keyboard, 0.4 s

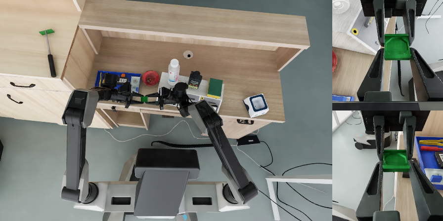R -82 882 368, -100 2 -3, -3 -1 100, 30. L -112 881 368, 93 37 1, 1 -1 -100, 30. Camera 1018, 1 94 33, 100 -1 0

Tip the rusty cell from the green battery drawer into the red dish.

R> f2 x30 L> f2 s1 z16
